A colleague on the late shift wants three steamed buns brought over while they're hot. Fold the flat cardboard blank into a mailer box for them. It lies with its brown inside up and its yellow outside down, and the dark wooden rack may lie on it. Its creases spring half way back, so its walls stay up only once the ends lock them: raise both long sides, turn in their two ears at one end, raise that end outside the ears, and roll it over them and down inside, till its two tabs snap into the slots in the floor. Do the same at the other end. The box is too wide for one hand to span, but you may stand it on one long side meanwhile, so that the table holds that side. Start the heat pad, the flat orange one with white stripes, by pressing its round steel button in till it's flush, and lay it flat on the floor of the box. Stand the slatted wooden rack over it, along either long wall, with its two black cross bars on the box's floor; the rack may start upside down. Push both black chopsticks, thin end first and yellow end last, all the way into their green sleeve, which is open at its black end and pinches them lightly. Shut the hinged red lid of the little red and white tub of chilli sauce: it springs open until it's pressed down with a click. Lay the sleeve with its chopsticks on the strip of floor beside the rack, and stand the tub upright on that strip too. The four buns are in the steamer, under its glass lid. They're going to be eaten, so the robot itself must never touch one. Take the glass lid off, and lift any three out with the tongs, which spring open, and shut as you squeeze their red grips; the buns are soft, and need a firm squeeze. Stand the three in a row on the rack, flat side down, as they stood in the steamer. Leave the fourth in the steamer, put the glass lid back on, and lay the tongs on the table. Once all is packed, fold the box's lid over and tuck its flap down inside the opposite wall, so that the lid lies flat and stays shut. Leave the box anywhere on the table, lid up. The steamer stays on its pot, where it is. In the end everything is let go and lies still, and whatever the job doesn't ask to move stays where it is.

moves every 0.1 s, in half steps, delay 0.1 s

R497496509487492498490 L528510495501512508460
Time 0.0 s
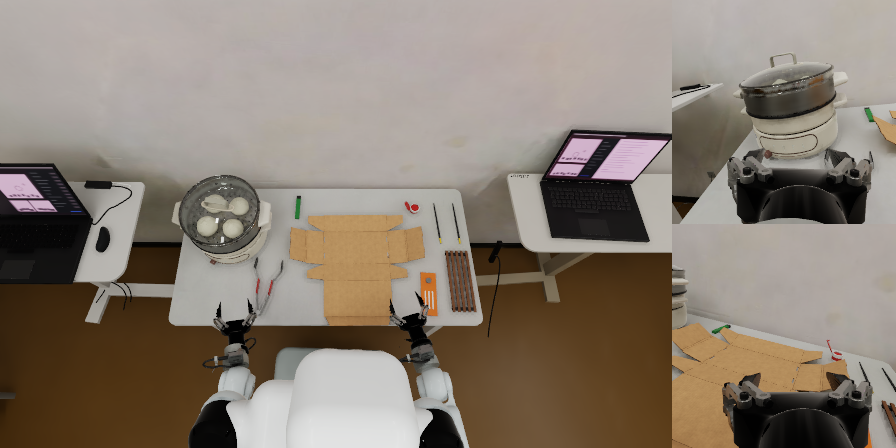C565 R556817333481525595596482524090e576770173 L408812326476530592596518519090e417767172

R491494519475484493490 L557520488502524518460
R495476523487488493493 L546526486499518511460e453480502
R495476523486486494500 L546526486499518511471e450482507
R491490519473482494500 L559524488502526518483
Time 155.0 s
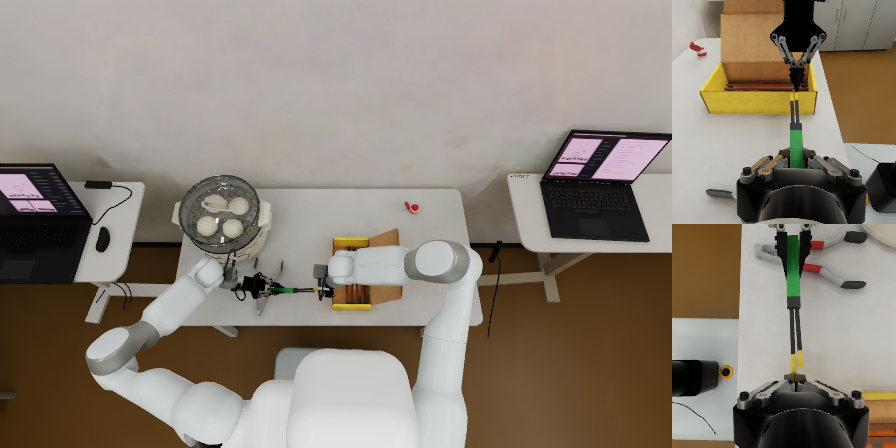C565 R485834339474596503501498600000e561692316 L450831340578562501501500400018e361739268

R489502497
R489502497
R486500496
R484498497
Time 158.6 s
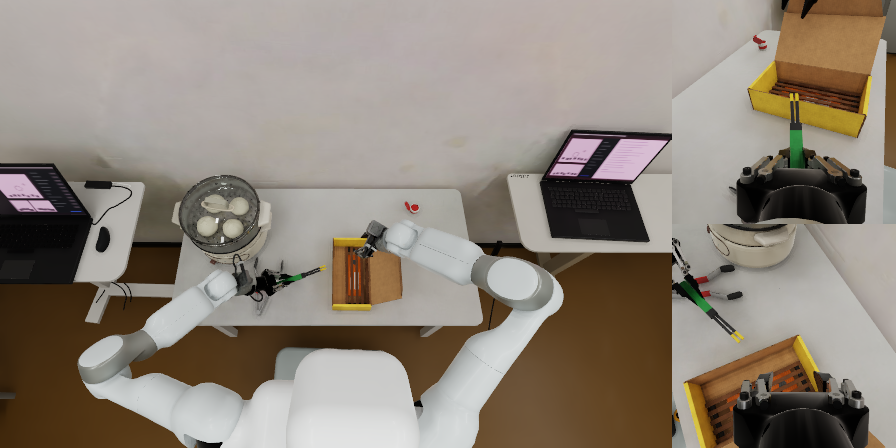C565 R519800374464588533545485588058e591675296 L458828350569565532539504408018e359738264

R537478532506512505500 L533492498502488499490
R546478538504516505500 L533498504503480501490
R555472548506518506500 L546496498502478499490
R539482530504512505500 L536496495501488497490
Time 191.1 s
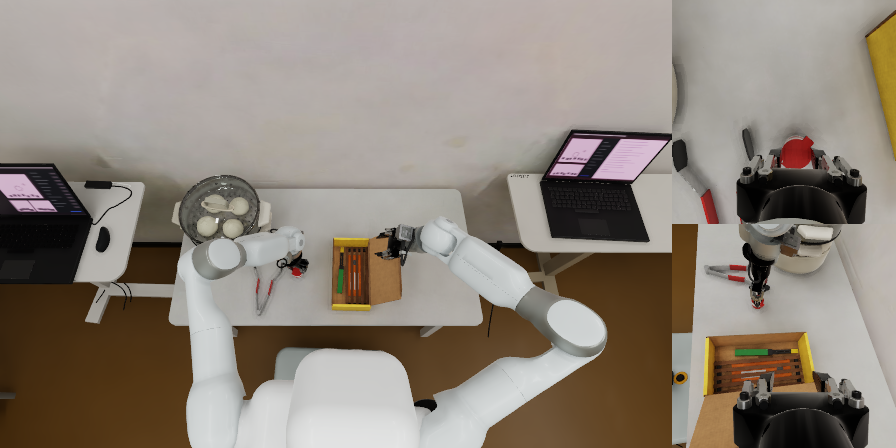C565 R531788366455585527515478596054e617690277 L457850363499600500596500472040e418708322

R528502495485524513535 L499460496495530497490
R537504497485530517524 L501446502497534497490
R537506497485530517507 L499446503497536497490
R537508497484532516500 L497448497497536497490
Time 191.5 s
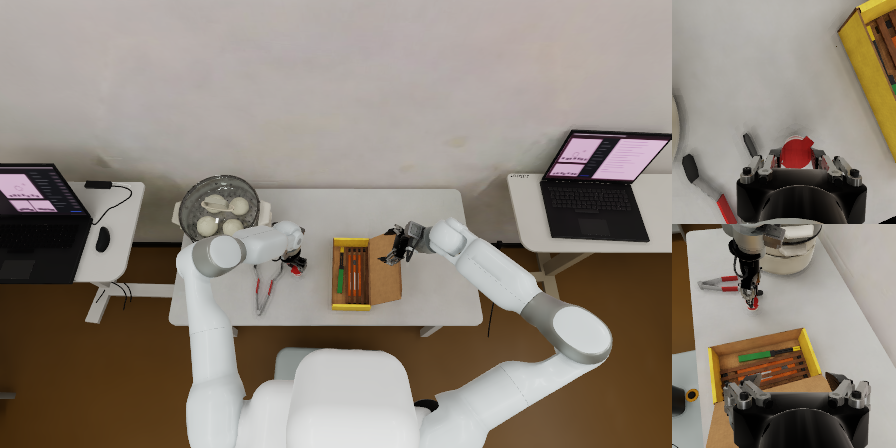C565 R536788365452584526532489594088e619692274 L458842363502600497588497452040e421701321

R535508499484532516500e513506475 L494448500497534499490
R534506495484530516500e513502475 L505450494495534497490e527452493
R539506498485530513500 L513450494497536497490
R537504499486530515500 L520458490497534497490
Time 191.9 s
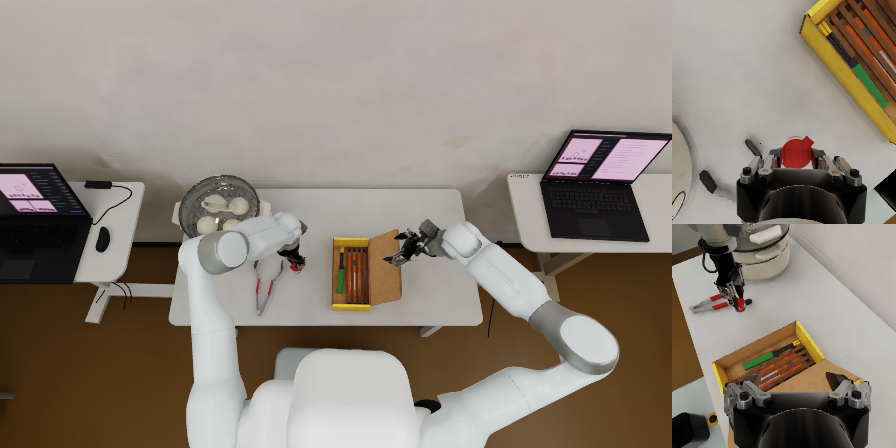C565 R542790364449581527552505585089e622694269 L459832363503600493572493431040e427690320

R539506496485532517500 L531464484497534497490
R539508496484532516500e511500476 L541478479496536495490e539476496
R537508497484530516500e508494479 L545484477496536495490e541484497
R539506498483530514500 L540494475495534497490
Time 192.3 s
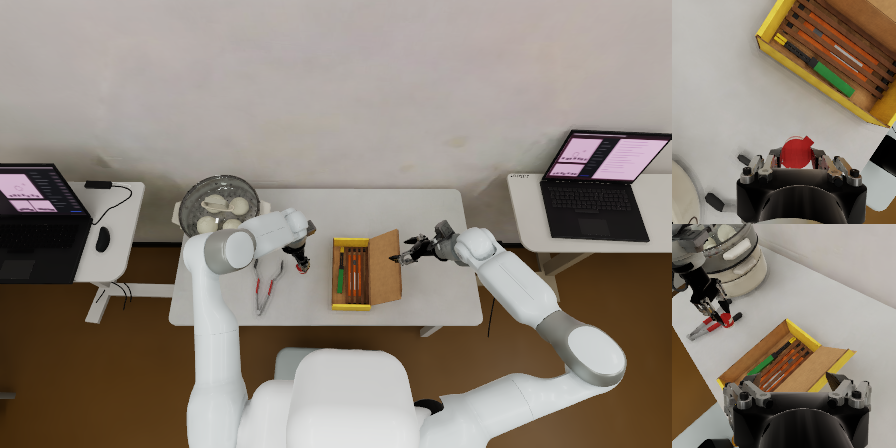C565 R549791362445578529568521570089e625697264 L466826360505599490551489415040e432685319

R539506498484532516500 L545498475495534497490
R537506497484530516500 L549500476496536495490
R538508494484530516500e507496477 L550500478496536495490e514512504
R538508494484532516500e505490477 L547502477496534495490e506516506
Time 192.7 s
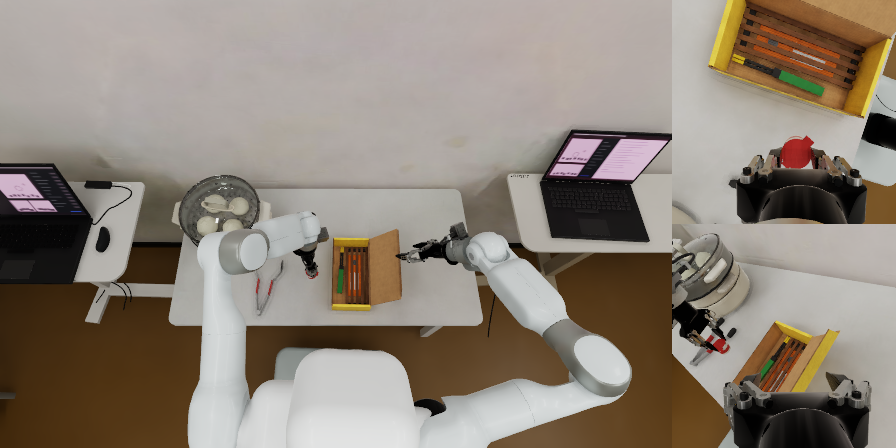C565 R555791361443576531578537551089e627698259 L475826355503599486526485405040e439684319

R541506496485530513500 L553502475496534493490
R537504497485530513500 L551500476496534495490
R537506497484530516500 L552500477496534495490e510522505
R536506495484530516500e504496480 L550500478496536495490e497530509
